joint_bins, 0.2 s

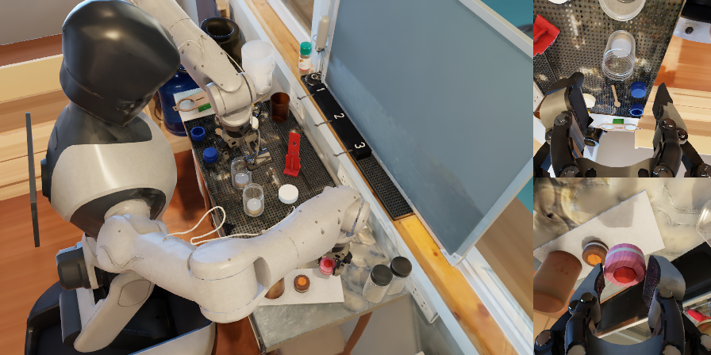R joints 58 -44 -61 -92 24 -20 71, 429 -343 101, 0 1 -100, 71 -70 -1, 43. L joints -64 -83 29 -100 -44 -15 -71, 313 2 201, 8 9 -99, -99 -9 -8, 67. Camera 106 -749 1082, 22 58 -78, 93 -36 0

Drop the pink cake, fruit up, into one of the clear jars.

137 124 132 121 138 136 136 0 120 136 130 119 126 133 124 154
